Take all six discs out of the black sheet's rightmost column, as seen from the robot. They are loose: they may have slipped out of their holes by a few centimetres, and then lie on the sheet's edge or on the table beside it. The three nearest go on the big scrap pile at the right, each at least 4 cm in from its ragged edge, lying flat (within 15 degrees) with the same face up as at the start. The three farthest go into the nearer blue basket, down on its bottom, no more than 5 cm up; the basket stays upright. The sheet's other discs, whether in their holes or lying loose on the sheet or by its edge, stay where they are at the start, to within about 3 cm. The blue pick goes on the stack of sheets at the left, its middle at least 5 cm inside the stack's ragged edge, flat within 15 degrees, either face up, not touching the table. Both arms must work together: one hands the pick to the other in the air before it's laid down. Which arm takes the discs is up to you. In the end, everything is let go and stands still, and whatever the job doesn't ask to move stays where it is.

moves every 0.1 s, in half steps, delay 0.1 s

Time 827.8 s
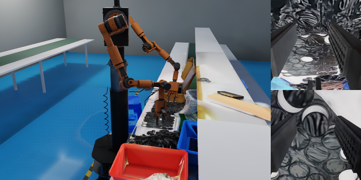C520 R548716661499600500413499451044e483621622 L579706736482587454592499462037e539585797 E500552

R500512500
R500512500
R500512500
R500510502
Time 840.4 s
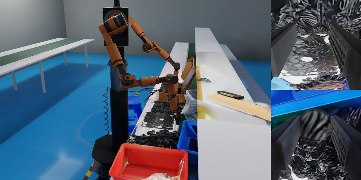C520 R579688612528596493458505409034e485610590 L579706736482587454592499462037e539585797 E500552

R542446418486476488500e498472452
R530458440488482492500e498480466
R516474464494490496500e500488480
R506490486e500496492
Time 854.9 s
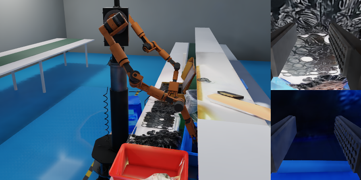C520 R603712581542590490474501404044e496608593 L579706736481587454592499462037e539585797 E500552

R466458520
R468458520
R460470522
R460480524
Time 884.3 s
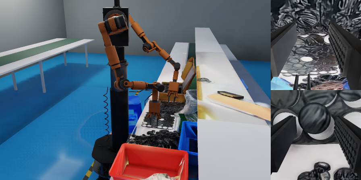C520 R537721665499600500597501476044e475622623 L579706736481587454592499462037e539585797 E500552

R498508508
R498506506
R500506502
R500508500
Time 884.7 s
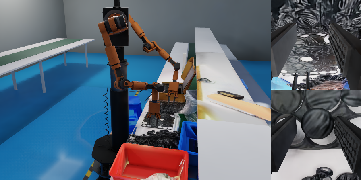C520 R536722667499600501597501477044e475622624 L579706736481587454592499462037e539585797 E500552

R500504500500500500487
R500502500500500500487
R500502500500500500491
hold
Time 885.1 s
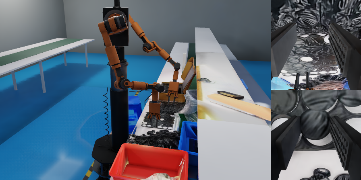C520 R537723666500600500597500477034e475622624 L579706736481587454592499462037e539585797 E500552

hold
hold
R500500500500500500507
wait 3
R498498498
R498496496
R498492494
R498488492
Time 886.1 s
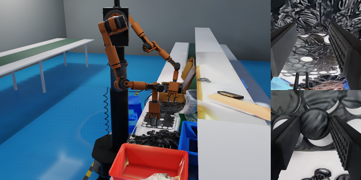C520 R537722667500600501597500477034e474622624 L579706736481587454592499462037e539585797 E500552

R498494494
hold
hold
hold
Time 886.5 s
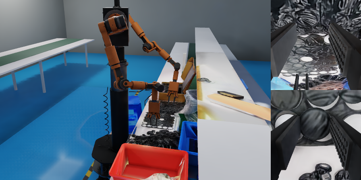C520 R536721666500600501597500477034e474622622 L579706736481587454592499462037e539585797 E500552

R500452498
R500404494
R500438494
R500488498
hold
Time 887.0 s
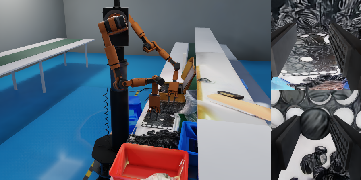C520 R536709665500600501597500477034e473621619 L579706736481587454592499462037e539585797 E500552

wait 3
R496506480e496498486
R486522430500500504500e484492448
R472534368500498506500e470480404
R464534314e456462368
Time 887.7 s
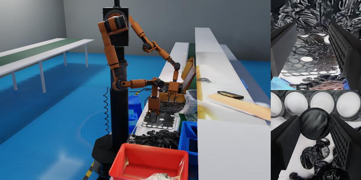C520 R533713651497600501598503478034e470618609 L579706736481587454592499462037e539585797 E500552

R465520284500502502500e448444354
R469500270e448428356
R477482290498502496500e452422374
R485474330496502494500e460428402
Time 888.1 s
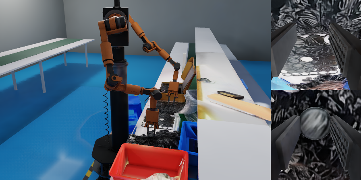C520 R527714606498600502597502478034e461607583 L579706736481587454592499462037e539585797 E500552

R490478392e478454442
R496490456e492480478
R498500494
hold
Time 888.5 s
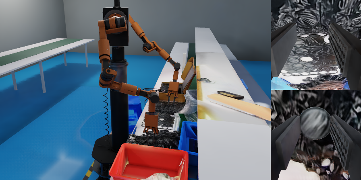C520 R526711592499600500597501477034e457600573 L579706736481587454592499462037e539585797 E500552

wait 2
R500516500
R500532500
R500532500
R500526500
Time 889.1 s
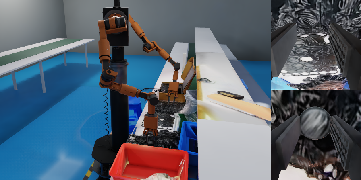C520 R525716592499600500597501477034e457601574 L579706736481587454592499462037e539585797 E500552

R500520502
R500518502
R500510500500500500514
R500502500500500500511
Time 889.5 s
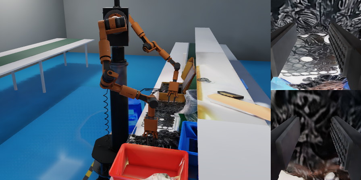C520 R525719592499600500597501476037e458602576 L579706736481587454592499462037e539585797 E500552

R502500500500500500508
hold
hold
hold
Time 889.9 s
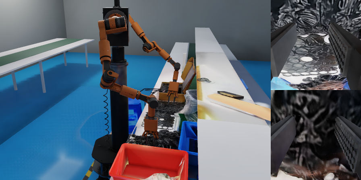C520 R526719592499600500597501476044e458602576 L579706736481587454592499462037e539585797 E500552

R500488500
R500474500
R506438522
R508408538
R506444524
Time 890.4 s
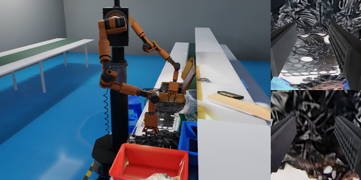C520 R526707598499600501597501477044e458601574 L579706736481587454592499461037e539585797 E500552

R502488502
hold
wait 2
R482512524e492508510
R440540582498498502500e474528536
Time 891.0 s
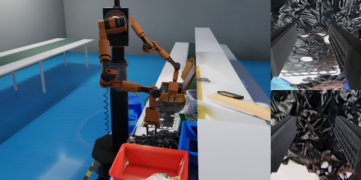C520 R526705598500600500597500476044e456602576 L579706736481587454592499462037e539585797 E500552

R398558646496494504500e458546566
R382552684500492502500e446550582
R396532680504494498500e446540580
R432512626504498498500e462524554
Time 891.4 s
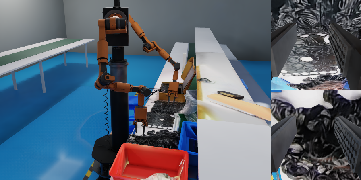C520 R504715633498600499598501480044e448608586 L579706736481587454592499462037e539585797 E500552

R472502552e484510522
R496502508
hold
hold
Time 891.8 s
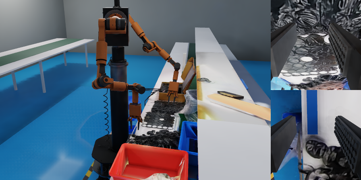C520 R500715640499600501598501480044e444610592 L579706736481587454592499461037e539585797 E500552

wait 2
R498506498500500500488
R498512496500500500488
R498512496500500500492
R500506498
R500506500
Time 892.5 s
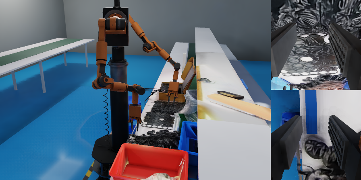C520 R500717639499600500598501480031e444610592 L579706736481587454592499461037e539585797 E500552

R500510500
R500512500
R500510500
R500504500
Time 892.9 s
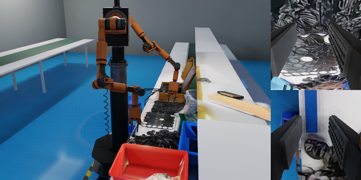C520 R500719638499600500598501480031e444610592 L579706736481587454592499461037e539585797 E500552

hold
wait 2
R500504504
R500508508
R500508508
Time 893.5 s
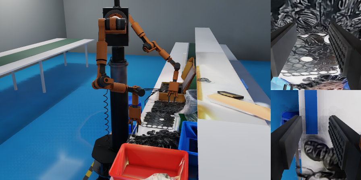C520 R499720639499600500598501480031e445611592 L579706736481587454592499461037e539585797 E500552

R498506504
R498508502
R500510500
R500506500
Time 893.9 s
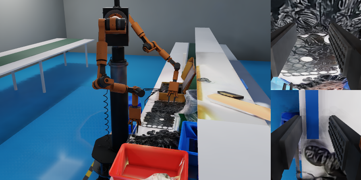C520 R499722640499600500598501480031e445611593 L579706736481587454592499461037e539585797 E500552

R500502500500500500478
R500502500500500500478
R500502500500500500485
hold
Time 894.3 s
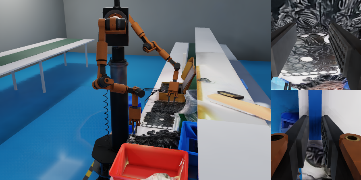C520 R499722640499600500598501480014e445611593 L579706736481587454592499461037e539585797 E500552

hold
hold
R500500500500500500504
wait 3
R500492500
R500482500
R512444496
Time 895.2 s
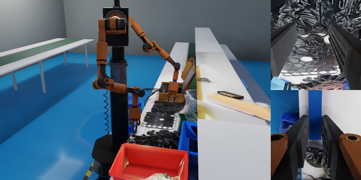C520 R500720641499600500598501481014e445611593 L579706736481587454592499461037e539585797 E500552

R524406494
R514442496
R504488498
hold
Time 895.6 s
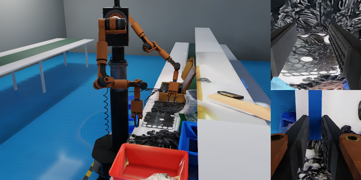C520 R503708640500600500598501480014e447610591 L579706736481587454592499462037e539585797 E500552

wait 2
R512504510500502498500e506508510
R548514542500508498500e532530546
R588522584502516498500e568554592
R618516622502520498500e598558626
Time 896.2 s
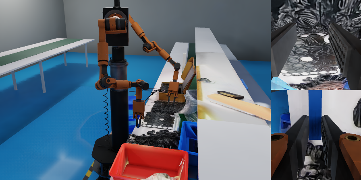C520 R512711648500600500596500474014e454615602 L579706736481587454592499461037e539585797 E500552

R630502652502520500500e618550652
R622484664502516500500e620530658
R602468658500512500500e608508646
R578460636502506500500e586494620
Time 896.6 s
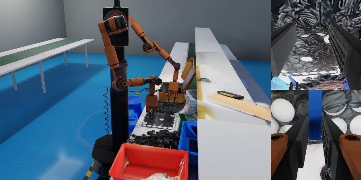C520 R537709680500600500592500461014e474622628 L579706736481587454592499461037e539585797 E500552

R544472582e552492572
R518488534e520496528
R504498506
hold
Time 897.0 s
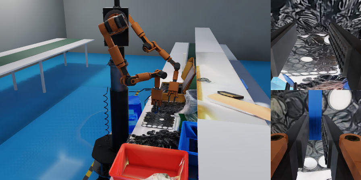C520 R543705692500600501592501461014e484621641 L579706736482587454592499462037e538586797 E500552

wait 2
L492502492e496506498
L470502468498506502500e482520492
L442502440496512504500e462538484
L424500420496512504500e446550476
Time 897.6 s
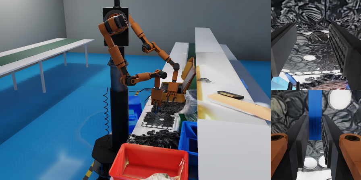C520 R543705691499600501592501461014e484621641 L573706730478586454591501458037e534590795 E500552

L418494412496512502500e430556472
L416486416498508500500e418558470
L428480426e412556470
L444476442500498498500e416544466
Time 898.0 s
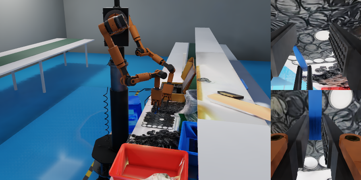C520 R543705691499600501592501461014e484621641 L556704712475585454588501453037e519601790 E500552

L454476464502492498500e416538472
L470476478504488498500e424530476
L480484492504488500500e442518476
L488490498502494500500e458508476
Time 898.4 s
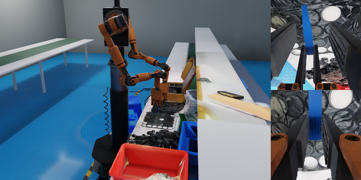C520 R543705691499600501592501461014e484621641 L551699706480587454592500460037e506608786 E500552

L494496500e474500476
Le482496478
Le484496478
Le484496478
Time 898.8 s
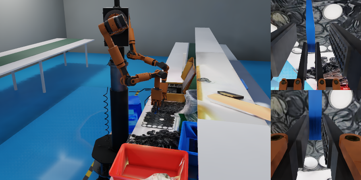C520 R543705691499600501592501461014e484621641 L550698706480587454592500461037e503609786 E500552

Le484496478
L498506498
L494510496
L494510494
L494510494e518502528
L496508496e524502534
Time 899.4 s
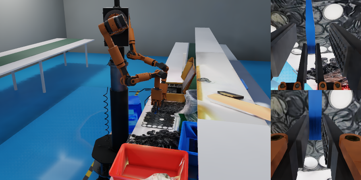C520 R543705691499600501592501461014e484621641 L548700704480586453592500461037e504609787 E500552

L496508498
L496508498
L496506496e516498520
L498504498e522498528
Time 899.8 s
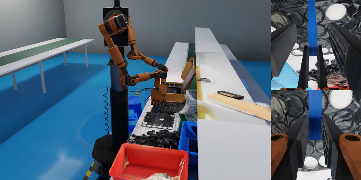C520 R543705691499600501592501461014e484621641 L547702703480586454592500461037e507609791 E500552

L500504500
L500506500
L500506496
L500506494e522492514
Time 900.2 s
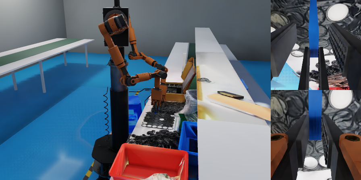C520 R543705691499600501592501461014e484621641 L547704704480587454592501462037e510609793 E500552

L498506494e524492518
L498504496
L500508498
L498506496
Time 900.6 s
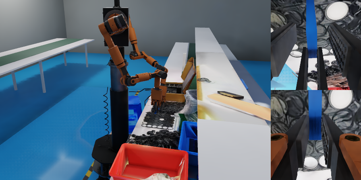C520 R543705691499600501592501461014e484621641 L547705703481587454592500461037e513607794 E500552

L500504498500500500470
L500500498500500500470
L500498500500500500481e506498508
Le506498508
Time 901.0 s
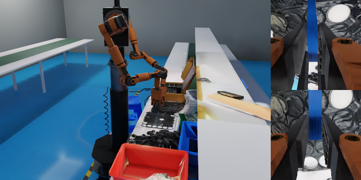C520 R542705691499600501592501461014e484621641 L547706703481587454592500462012e513607794 E500552

hold
hold
L500500500500500500504
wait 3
R500498500498500500522
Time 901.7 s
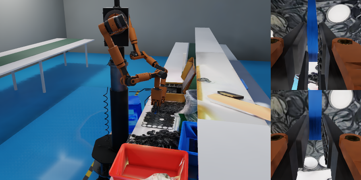C520 R542705691499600501592501461014e484621641 L547706703481587454592500462012e514607794 E500552

R500498500498500500522
R500500500500500500517
hold
hold
